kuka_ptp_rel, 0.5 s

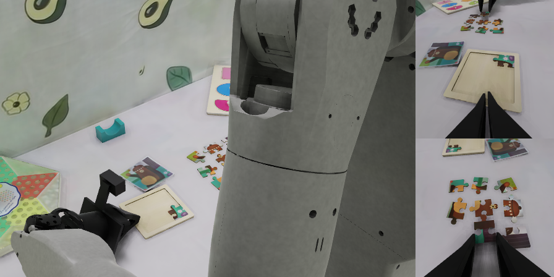R joints 8 -23 11 99 19 -13 75, 420 -113 24, 3 74 -67, 99 -10 -7, 28. L joints -16 25 1 -94 -3 -8 77, 382 206 17, 12 -89 -45, -99 -12 -1, 3. Camera -329 611 823, 61 -51 -61, -64 -77 0

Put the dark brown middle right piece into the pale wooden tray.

R: PTP_REL {A1 0.10, A2 0.19, A3 0.14, A4 0.13, A5 0.23, A6 -0.17, A7 -0.10}
R: GRIP(24.5)
L: GRIP(3.7)
